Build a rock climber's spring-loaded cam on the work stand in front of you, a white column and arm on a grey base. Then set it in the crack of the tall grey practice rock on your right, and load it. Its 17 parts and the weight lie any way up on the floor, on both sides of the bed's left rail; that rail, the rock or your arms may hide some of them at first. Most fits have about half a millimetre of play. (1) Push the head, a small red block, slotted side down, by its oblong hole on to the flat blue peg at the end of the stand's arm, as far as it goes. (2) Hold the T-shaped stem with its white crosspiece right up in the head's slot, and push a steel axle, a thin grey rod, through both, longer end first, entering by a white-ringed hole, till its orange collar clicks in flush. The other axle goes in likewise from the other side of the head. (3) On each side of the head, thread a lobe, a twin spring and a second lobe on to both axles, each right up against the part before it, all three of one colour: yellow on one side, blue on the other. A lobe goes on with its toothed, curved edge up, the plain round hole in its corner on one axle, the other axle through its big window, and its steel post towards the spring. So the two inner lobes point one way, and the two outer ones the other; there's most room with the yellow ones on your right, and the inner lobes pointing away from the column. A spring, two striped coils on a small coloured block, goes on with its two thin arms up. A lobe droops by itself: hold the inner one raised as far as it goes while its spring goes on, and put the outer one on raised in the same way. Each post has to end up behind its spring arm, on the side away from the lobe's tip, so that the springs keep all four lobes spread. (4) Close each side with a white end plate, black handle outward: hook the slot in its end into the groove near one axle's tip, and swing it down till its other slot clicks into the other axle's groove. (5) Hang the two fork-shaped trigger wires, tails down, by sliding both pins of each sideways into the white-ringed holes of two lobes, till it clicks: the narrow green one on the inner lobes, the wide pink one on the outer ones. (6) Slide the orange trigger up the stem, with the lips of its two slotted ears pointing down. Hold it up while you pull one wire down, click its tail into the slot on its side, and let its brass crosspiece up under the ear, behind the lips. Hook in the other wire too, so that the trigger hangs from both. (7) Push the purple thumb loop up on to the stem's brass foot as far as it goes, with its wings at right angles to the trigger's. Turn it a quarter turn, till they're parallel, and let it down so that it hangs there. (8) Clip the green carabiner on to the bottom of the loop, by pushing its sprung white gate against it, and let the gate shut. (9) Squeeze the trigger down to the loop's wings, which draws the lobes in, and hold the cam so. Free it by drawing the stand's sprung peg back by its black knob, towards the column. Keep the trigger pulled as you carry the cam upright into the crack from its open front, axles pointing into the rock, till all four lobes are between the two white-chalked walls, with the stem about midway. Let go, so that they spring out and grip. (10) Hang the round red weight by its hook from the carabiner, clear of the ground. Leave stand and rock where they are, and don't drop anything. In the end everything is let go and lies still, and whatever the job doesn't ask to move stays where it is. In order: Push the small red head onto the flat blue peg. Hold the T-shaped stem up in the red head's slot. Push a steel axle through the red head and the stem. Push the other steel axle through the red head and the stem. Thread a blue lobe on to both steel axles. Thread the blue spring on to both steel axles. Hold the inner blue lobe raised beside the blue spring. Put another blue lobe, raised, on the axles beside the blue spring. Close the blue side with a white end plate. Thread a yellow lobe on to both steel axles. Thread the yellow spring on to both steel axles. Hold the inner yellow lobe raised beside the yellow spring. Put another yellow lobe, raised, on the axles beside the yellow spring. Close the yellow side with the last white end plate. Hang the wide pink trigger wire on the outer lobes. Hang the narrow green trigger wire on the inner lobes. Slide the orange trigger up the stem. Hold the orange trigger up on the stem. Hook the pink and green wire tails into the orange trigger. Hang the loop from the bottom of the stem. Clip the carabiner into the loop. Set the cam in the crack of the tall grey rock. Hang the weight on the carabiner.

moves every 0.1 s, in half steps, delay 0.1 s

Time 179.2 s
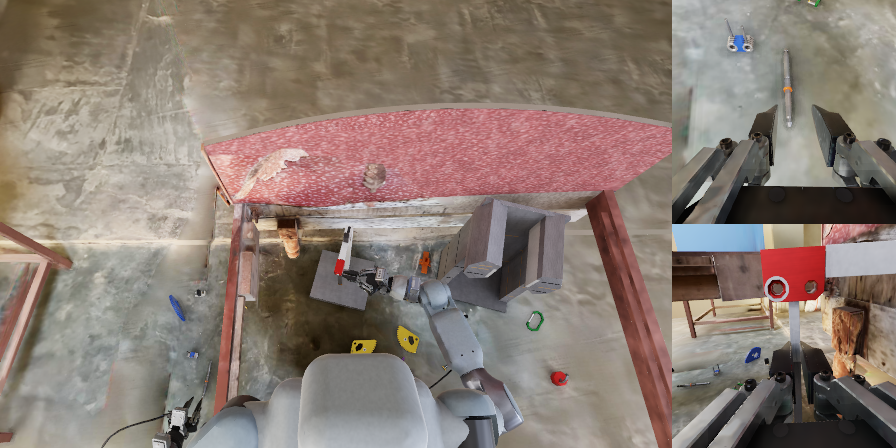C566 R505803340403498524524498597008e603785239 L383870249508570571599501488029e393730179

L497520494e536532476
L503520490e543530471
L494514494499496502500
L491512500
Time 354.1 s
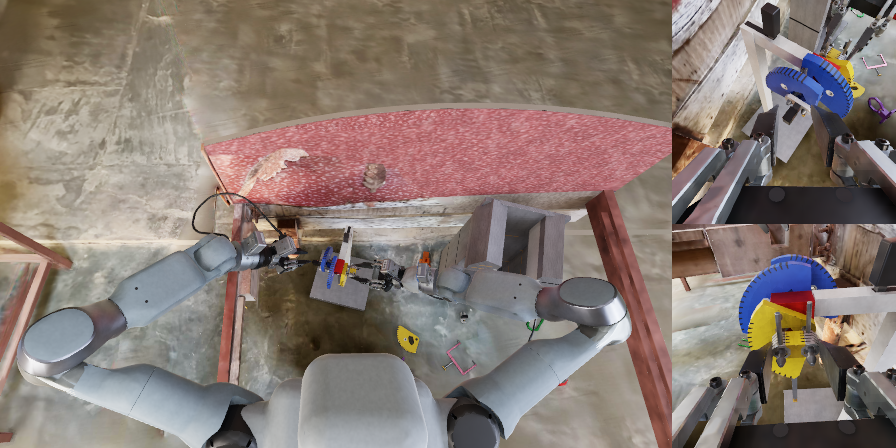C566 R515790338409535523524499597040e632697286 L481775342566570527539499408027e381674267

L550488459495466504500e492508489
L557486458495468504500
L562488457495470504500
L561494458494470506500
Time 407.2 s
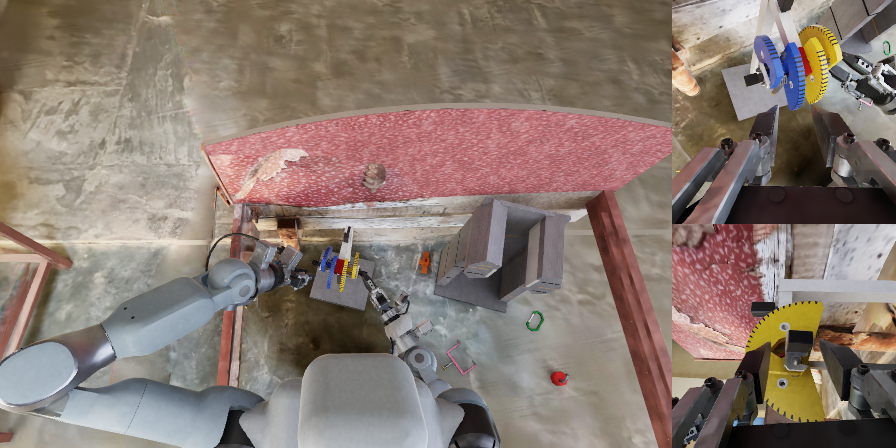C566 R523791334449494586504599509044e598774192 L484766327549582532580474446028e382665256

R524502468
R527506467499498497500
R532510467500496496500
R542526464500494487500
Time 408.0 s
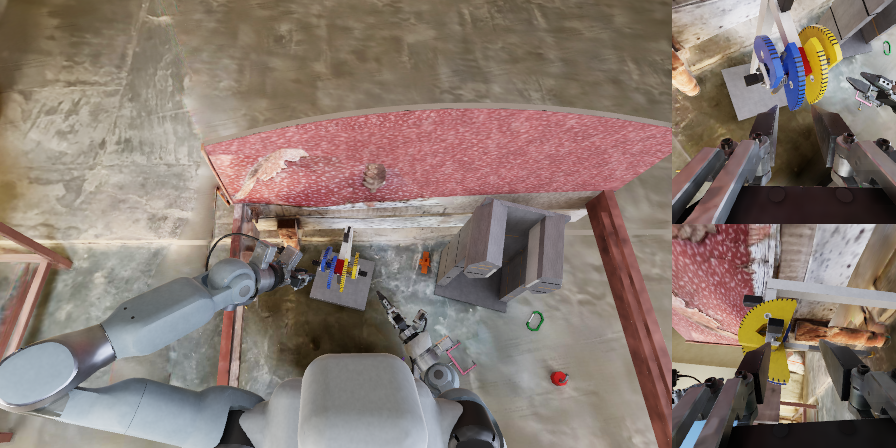C566 R535798321445499583515598511044e609760185 L484766327549582532580474446028e382665256

R556554469503492474500
R536534481501496485500
R537534482500496484500
R544538474503492479500
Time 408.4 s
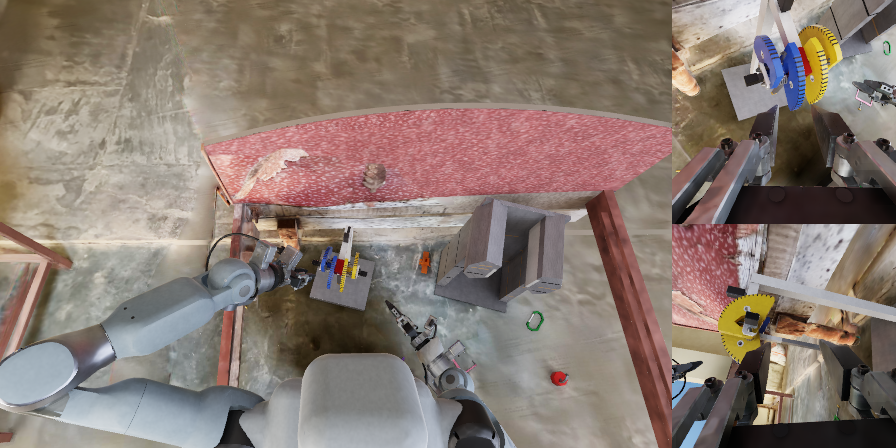C566 R543805316441505581527595514044e615754185 L484766327549582532580474446028e382665256

R556552469503492474500
R537534482501496485500
R537534482500496484500
R544538474503492479500
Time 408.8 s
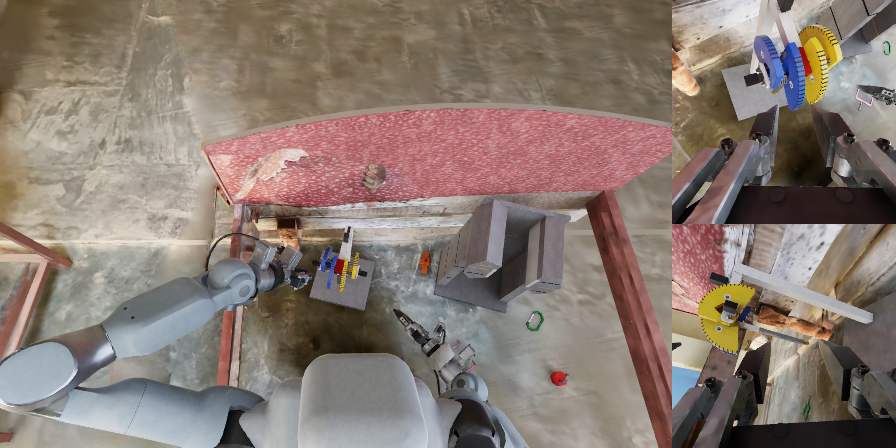C566 R550812312438512578539590517044e619749186 L484766327549582532580474446028e382665256

R556550469503492474500
R537534482501496485500
R537532482501496485500
R543538476503492479500
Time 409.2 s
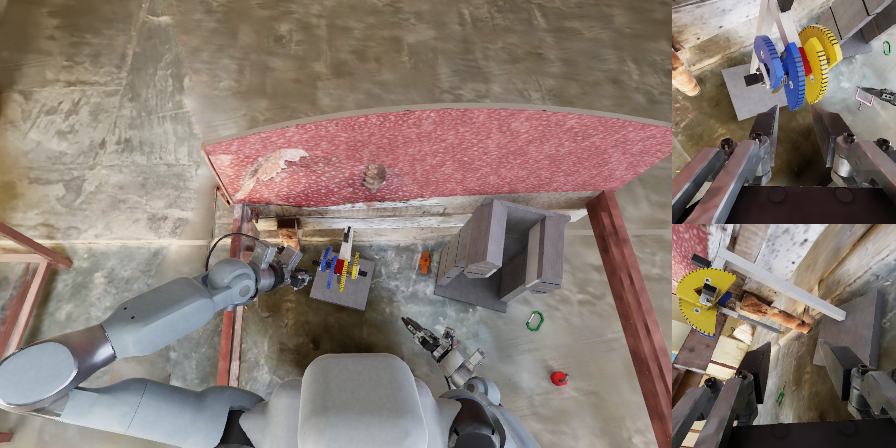C566 R558819307437519575550584521044e623745187 L484766327549582532580474446028e382665256

R556550469500492475500
R537530482501496485500e505488498
R537530482501496485500e504492497
R545538476503494479500
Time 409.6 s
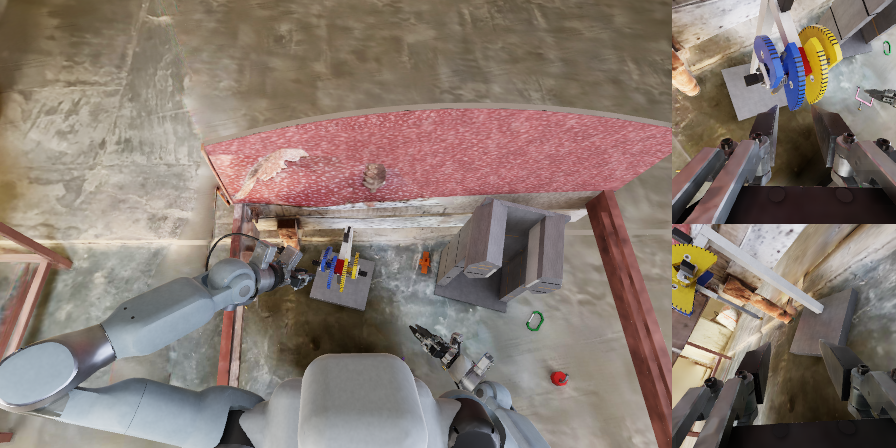C566 R565826302436526573559577525044e625741187 L484766327549582532580474446028e382665256

R556550469503492474500
R536530481501494485500
R537530482501496485500
R545538476503492479500
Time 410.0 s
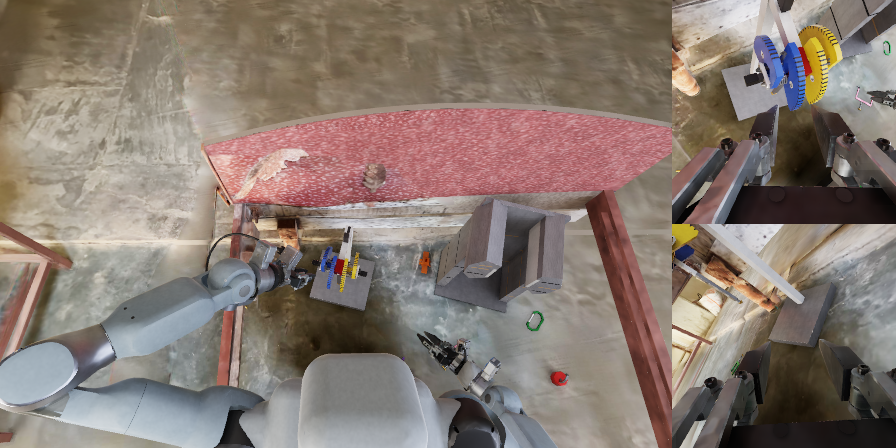C566 R573833297437533570568568529044e626739188 L484766327549582532580474446028e382665256

R557550467502492476500
R539530483501496485500
R537530482501496485500
R545538476503492479500
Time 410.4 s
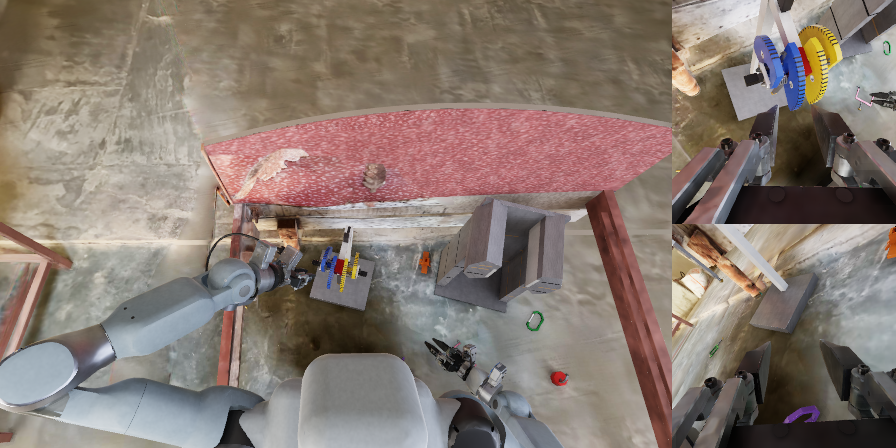C566 R580840292439540568574558533044e628738188 L484766327549582532580474446028e382665256

R557548470502492476500
R537530482501496485500
R538530480500496484500
R544540474503492479500
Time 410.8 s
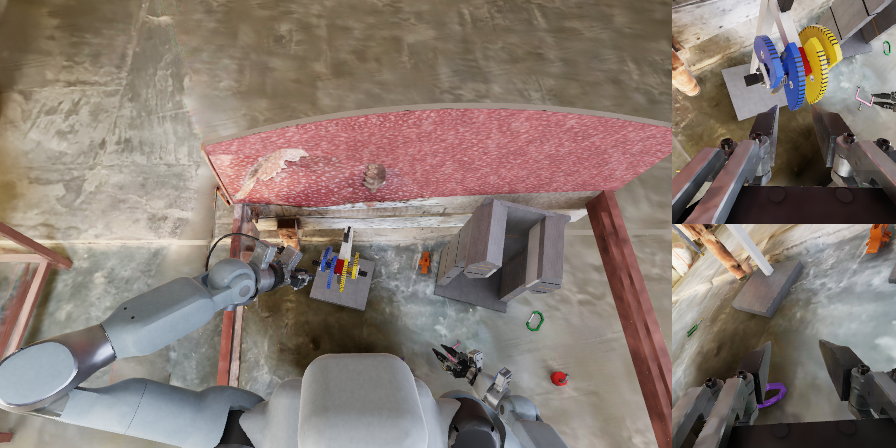C566 R588847288441547566580547538044e629737189 L484766327549582532580474446028e382665256

R556550469503492474500
R536532481501496485500
R535528482500496487500
R543538476502492480500
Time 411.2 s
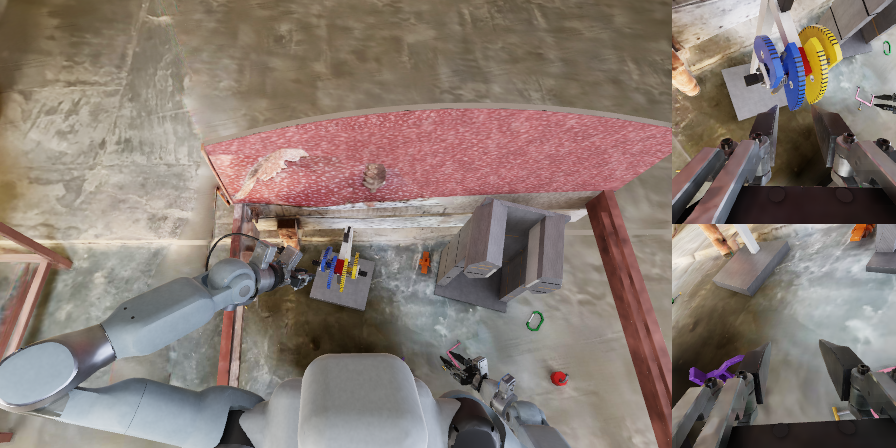C566 R595854283445553564583536542044e629737190 L484766327549582532580474446028e382665256

R556548469503492474500
R537530482501496485500
R535530482501496485500
R542538477503494479500
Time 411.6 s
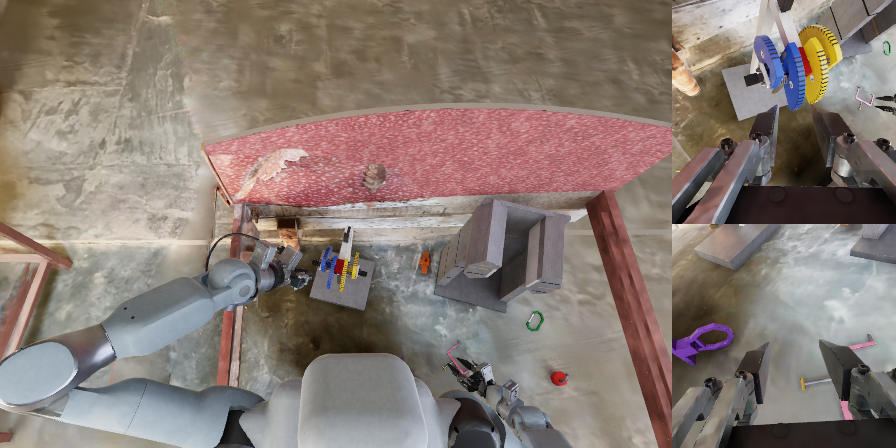C566 R604861278449560562585523547044e629738190 L484766327549582532580474446028e382665256

R550544470503494479500
R534530480500496487500
R531524485500498488500
R527522488502496488500
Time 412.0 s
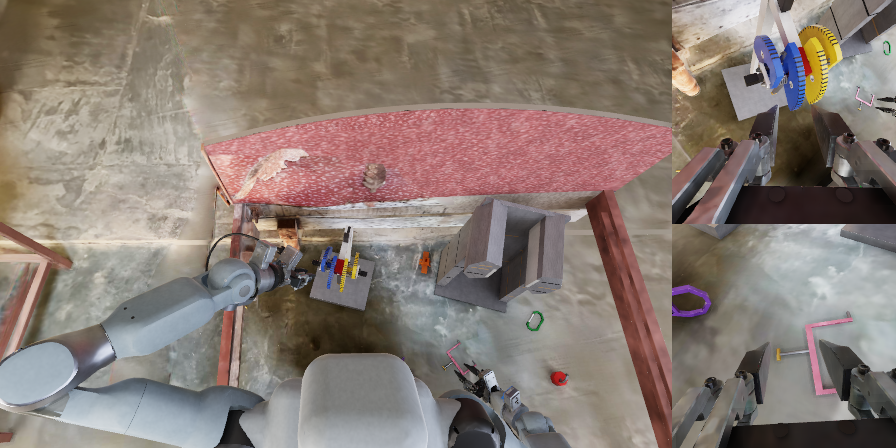C566 R611868273454565561585512551044e628740190 L484766327549582532580474446028e382665256

R526522487502496488500e487516491
R522520489500498491500e485516490
R521512495501500494500
R520510497501498494500
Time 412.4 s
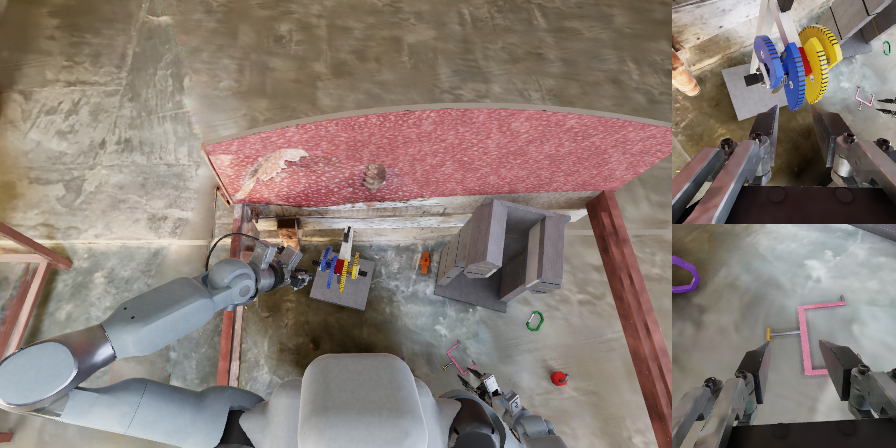C566 R614872270457568560584506553044e626742189 L484766327549582532580474446028e382665256

R517508498501498494500
R515508497501500494500
R512510495501500494500
R510510494
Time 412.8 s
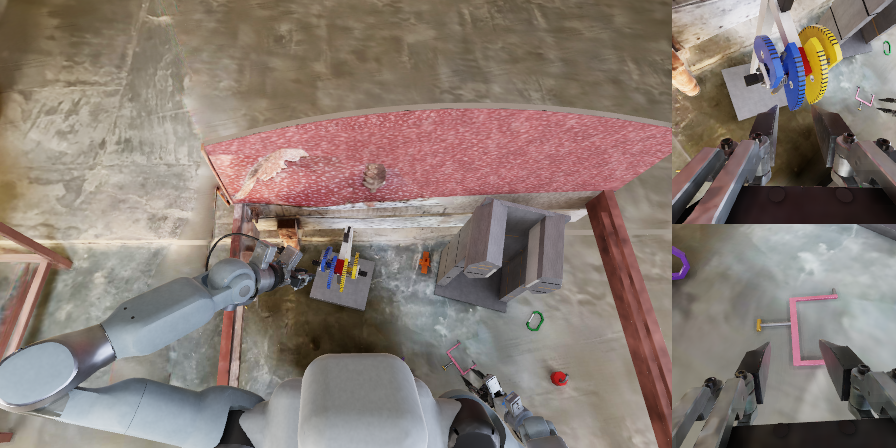C566 R617874269460569560584502554044e626743189 L484766327549582532580474446028e382665256

R508506498e489512492
R504502500e489508492
R506498506
R506498506
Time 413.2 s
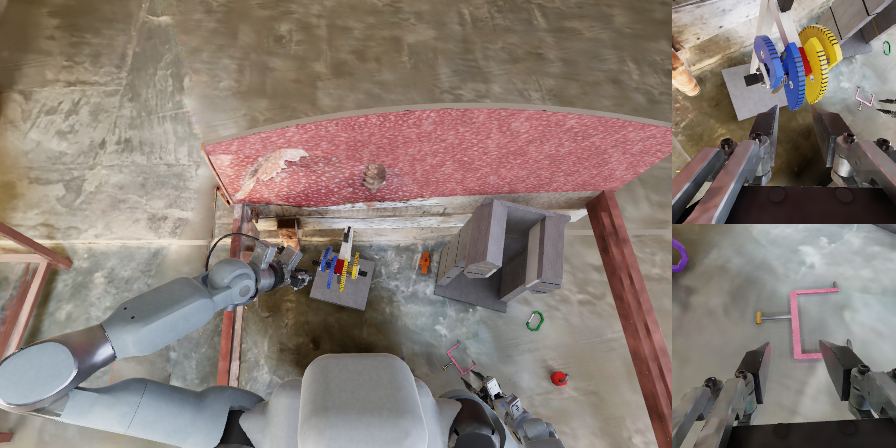C566 R618875268460569560584501555044e624744188 L484766327549582532580474446028e382665256

R505498503
R504498502
R504498502
R503498504
R504500505
R505500503
R504498502
hold
hold
R504498502
R505498503
R503500504
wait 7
R492516514501498498480
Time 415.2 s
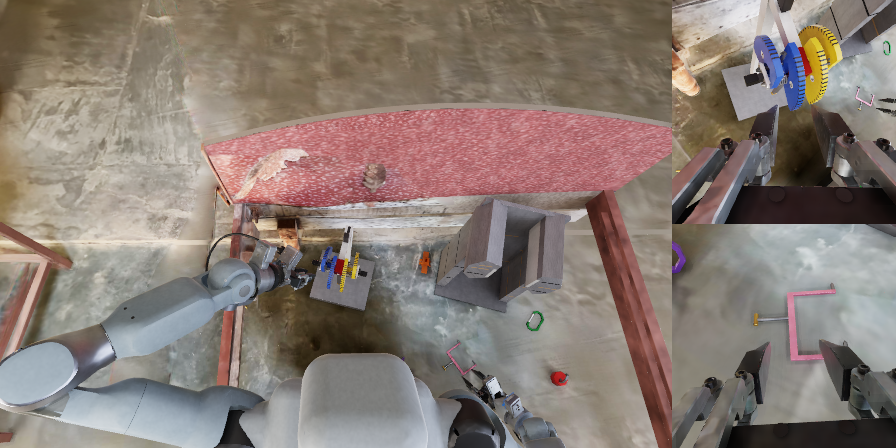C566 R618875269460569560584501554044e624745189 L484766327549582532580474446028e382665256

R487530525501498498480
R481532531501500498486
R486522517
R488516514
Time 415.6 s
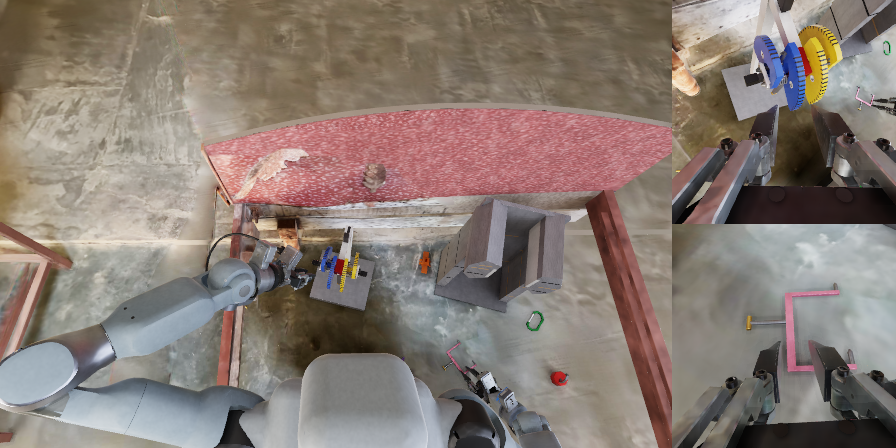C566 R616880273461570560583499555026e623749191 L484766327549582532580474446028e382665256

R490516510
R489516512
R490514510e486522501
R492510507e487518500
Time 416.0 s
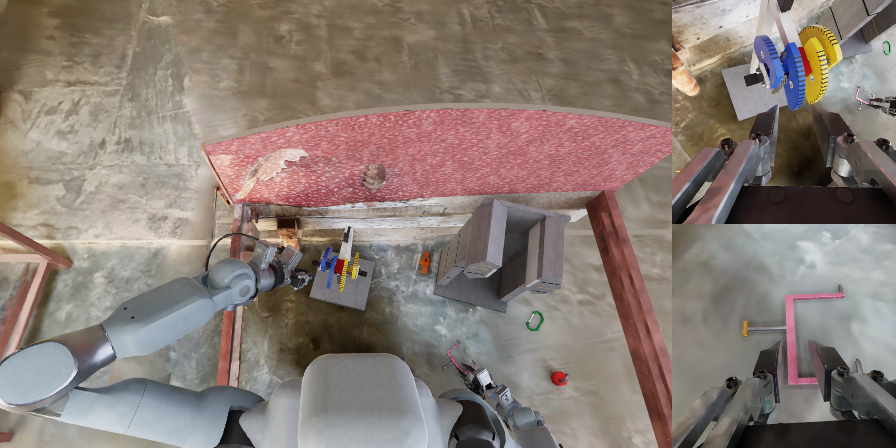C566 R615883276461570560583499555025e622752192 L484766327549582532580474446028e382665256

R495508509
R497510510
R493512510
R492510502
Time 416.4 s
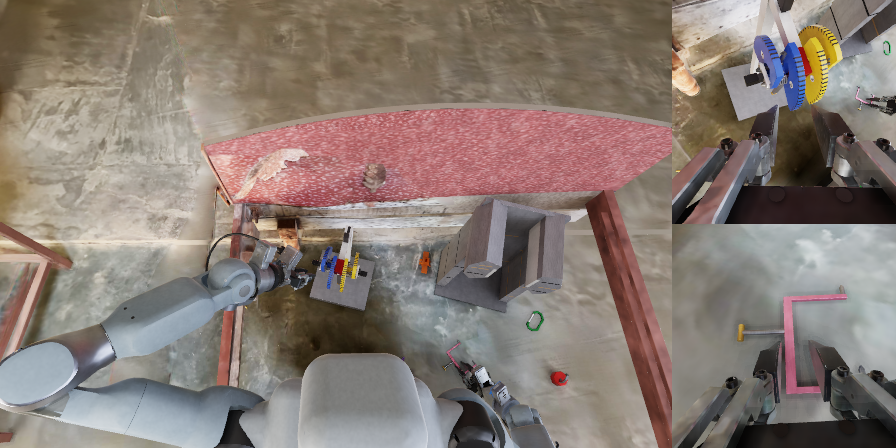C566 R614884278461570560583499555025e620755192 L484766327549582532580474446028e382665256

R494504499
R496502498
R496500498
R496500498
R495500497
R496500498
R496500498
R496502498
R496500498
R496500498
R496500498
R496500498
R496500498
R496500498
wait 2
R497504501502500501475
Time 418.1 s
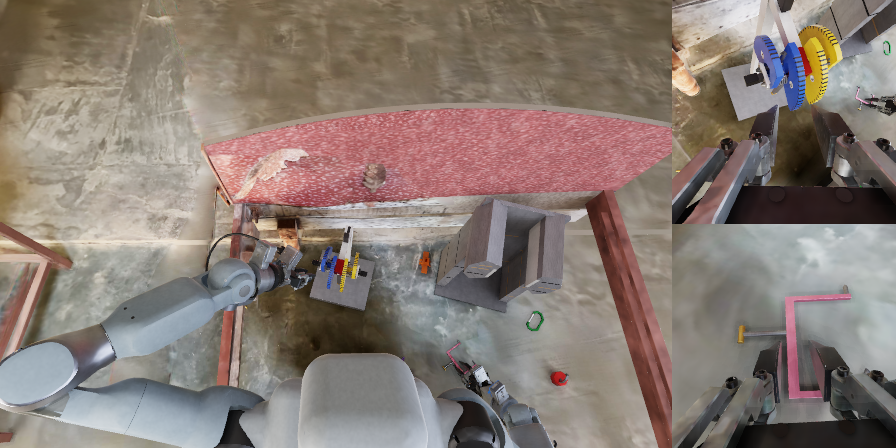C566 R613885278461570560583499555025e620756193 L484766327549582532580474446028e382665256

R496506503502500501475
R499504502500500500484
R502502501498500499493
R503502499498500499493
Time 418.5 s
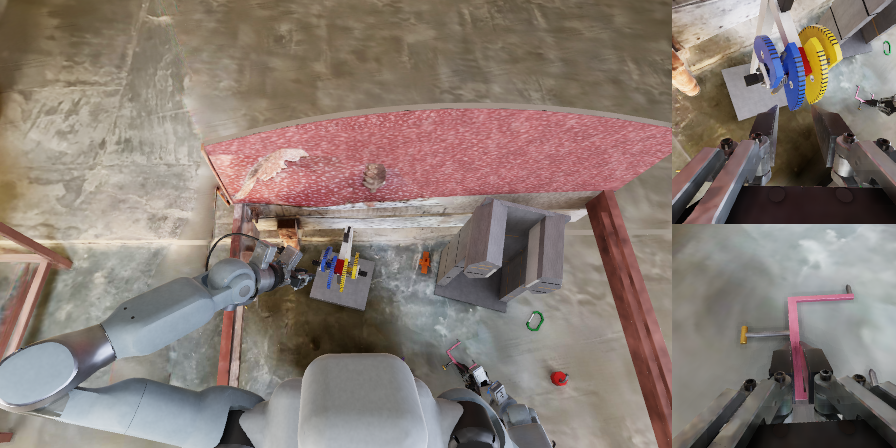C566 R612886278461569561583499555008e619757193 L484766327549582532580474446028e382665256

R503502499498500499493
R504502497
R504502497
R504502497
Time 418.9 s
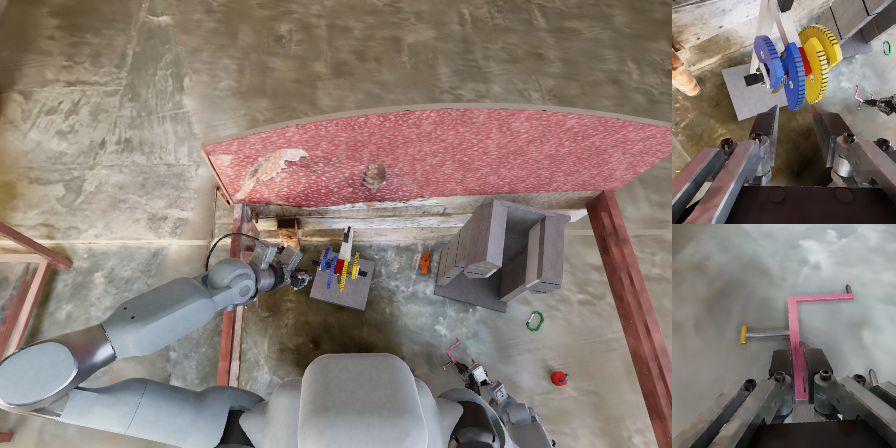C566 R612886279461569560583499555008e619756193 L484766327549582532580474446028e382665256

R504502497
R504502497
R504502497
R504502497
R505488496
R504472493
R499458497
R493452510505498498493
R471452523511494492493
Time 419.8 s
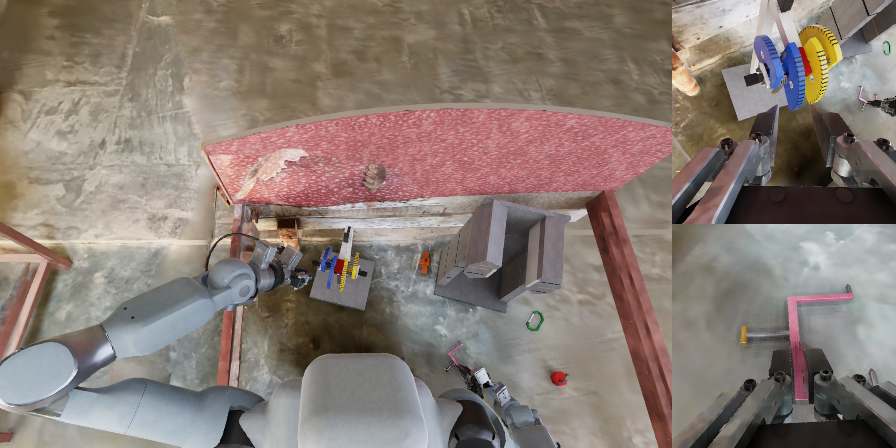C566 R613881276461571559583499555008e621752190 L484766327549582532580474446028e382665256

R452452533513490489492
R438452543516486488492
R437454550518486487493
R437456550518488487492
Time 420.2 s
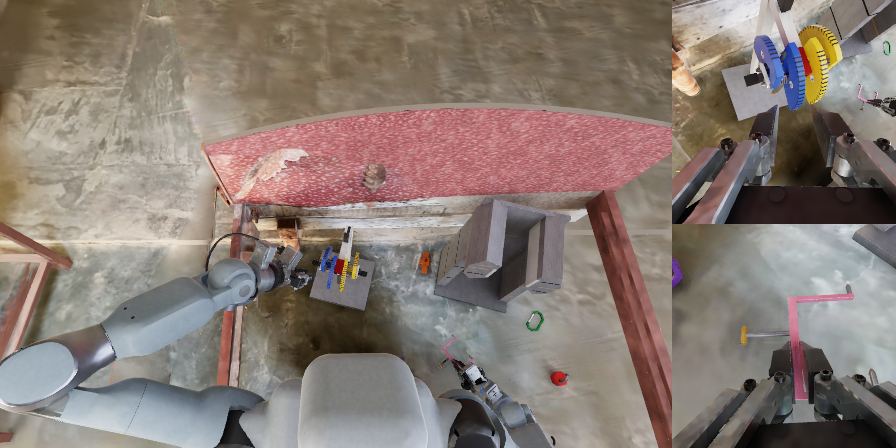C566 R605874281464570562578487561008e622747187 L484766327549582532580474446028e382665256

R455472532511494492492
R455472532510492494492
R451468539515490490492
R437460550518488487492
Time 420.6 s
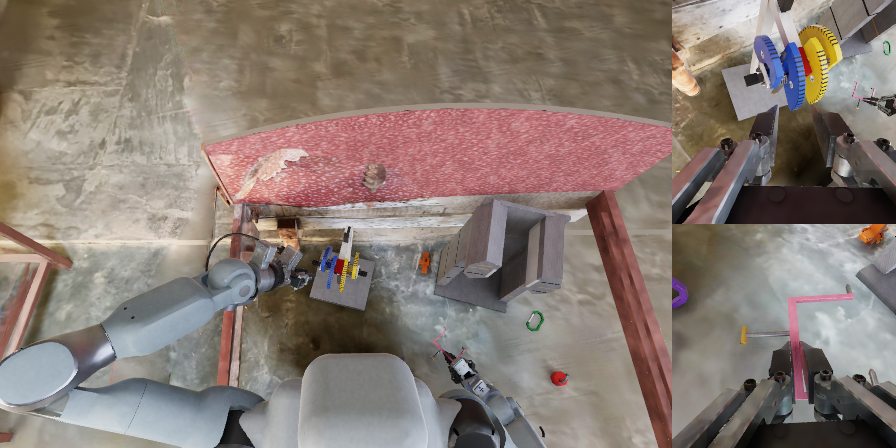C566 R597869288466568565573475564008e621746186 L484766327549582532580474446028e382665256

R454472534513492493492
R455468537514492496492
R453466545515492490492
R437460552517490489492
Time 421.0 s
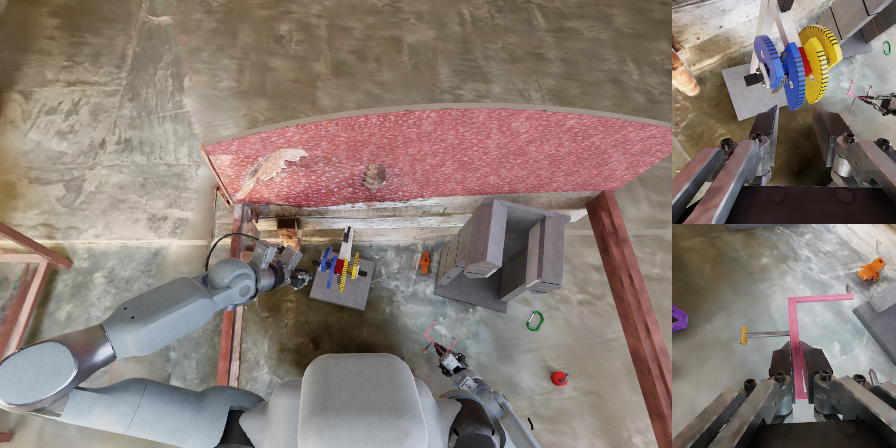C566 R590865293466565568567466566008e620747185 L484766327549582532580474446028e382665256

R454468539515492494492
R458470536515492494492
R454468543516490491492
R439458553518490492493
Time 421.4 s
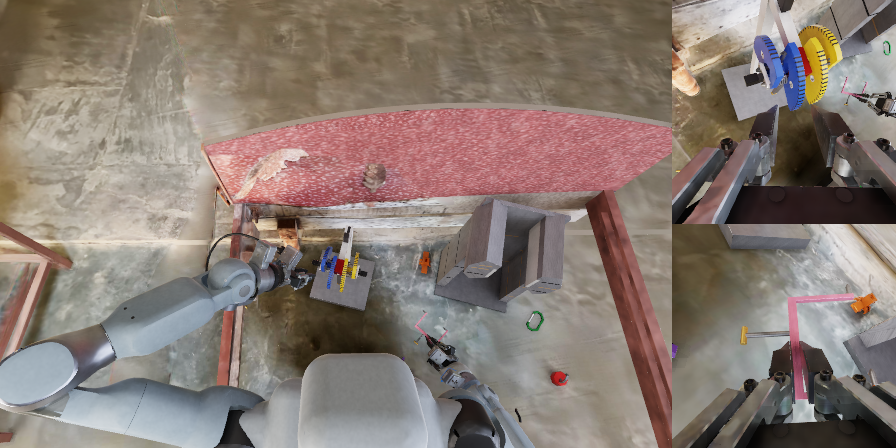C566 R582860300467562572559454566008e618750185 L484766327549582532580474446028e382665256

R458470539512494495492
R458468536514494496492
R452466542518490492492
R438458551521488491492
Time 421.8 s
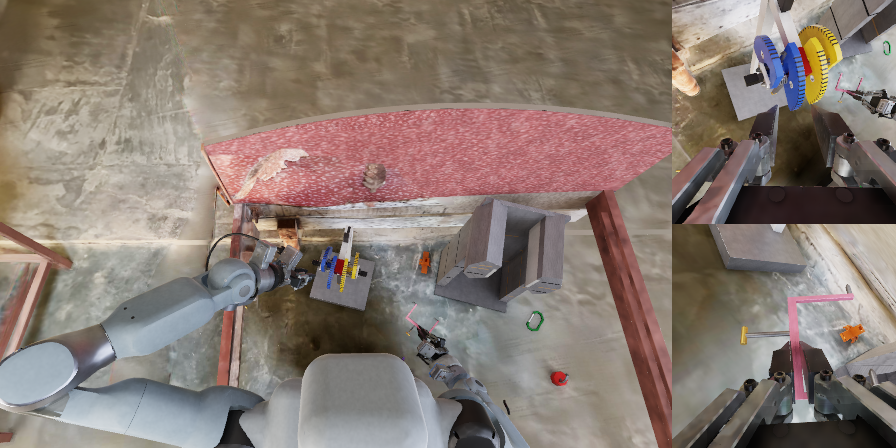C566 R572854308467556576551443564008e616754186 L484766327549582532580474446028e382665256

R460470535514494496492
R460468535514494496492
R452464542518492492492
R440454552523490492492
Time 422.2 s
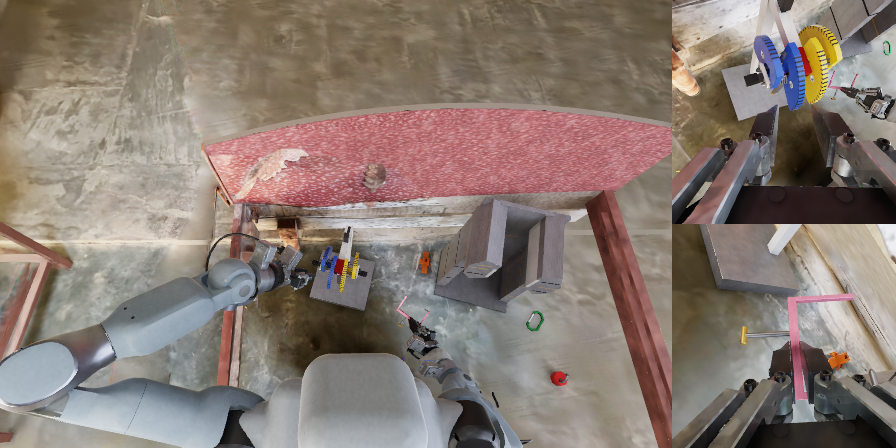C566 R565849314466550579543433561008e615757188 L484766327549582532580474446028e382665256

R459468534514494496492
R461468534514494496492
R453462540518490492492
R442452548523490492492
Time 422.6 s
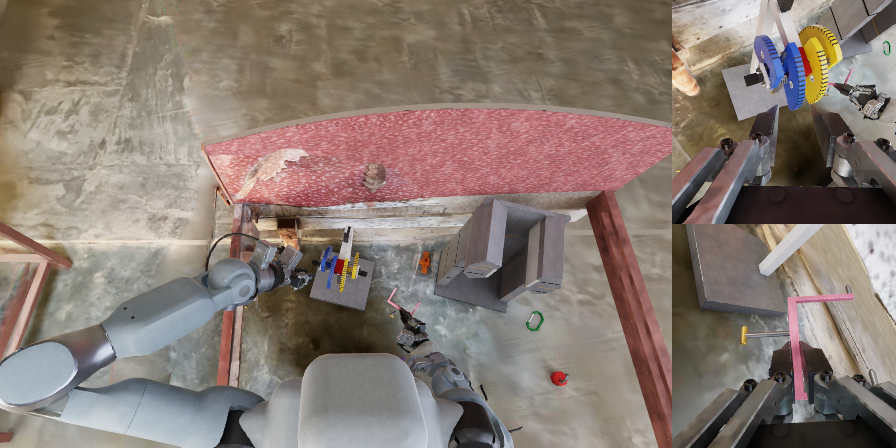C566 R556844321464544583535425555008e612762191 L484766327549582532580474446028e382665256

R462468532514494496492
R461468529514494496492
R453462536520490493492
R442454544523490492492
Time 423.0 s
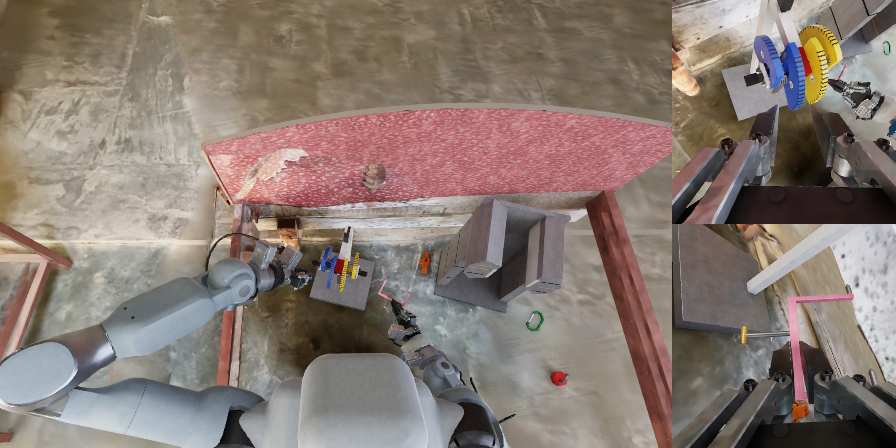C566 R548838327462537585528417548008e610766194 L484766327549582532580474446028e382665256

R443458542523490492492
R441456541525490491492
R448460538523490492492
R441456538524488490492
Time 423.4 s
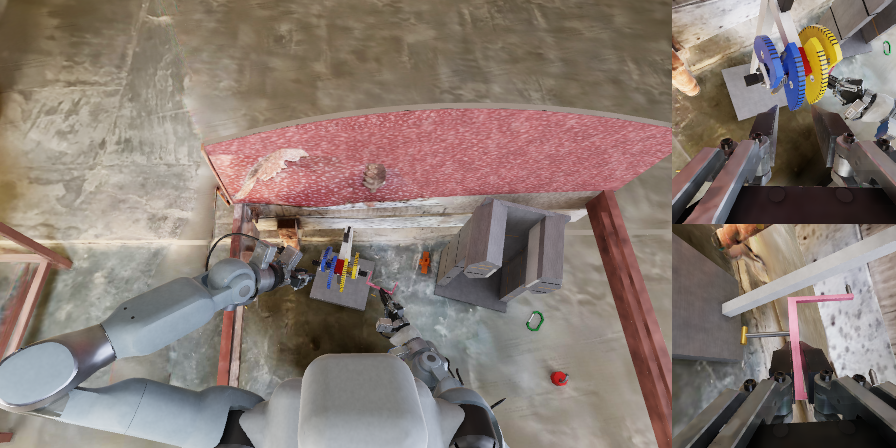C566 R538831334459526587518408535008e607772199 L484766327549582532580474446028e382665256

R430448541530488487492
R423444538534486489492
R422446530534484489492
R428448524532484488492
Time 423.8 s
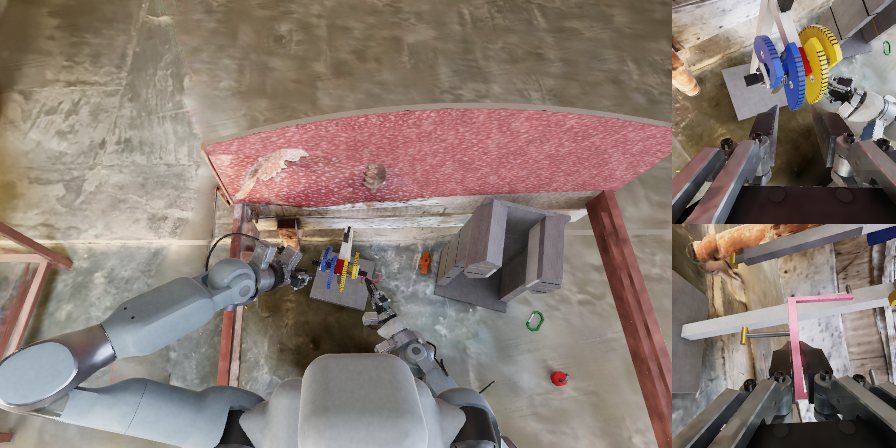C566 R525822341452512587506402516008e604778206 L484766327549582532580474446028e382665256

R425444521534484489492
R455464512519490494492
R483486507
R496496503
